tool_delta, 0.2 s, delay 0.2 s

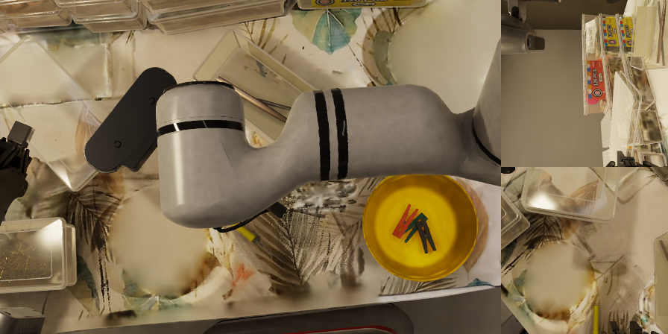R -88 773 93, -4 100 2, 59 1 81, 20. L -310 716 152, 38 3 92, -1 100 -3, 2. Camera 856, -10 98 15, 100 10 0

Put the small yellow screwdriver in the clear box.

R491483499500497504501 L500500500500500500498
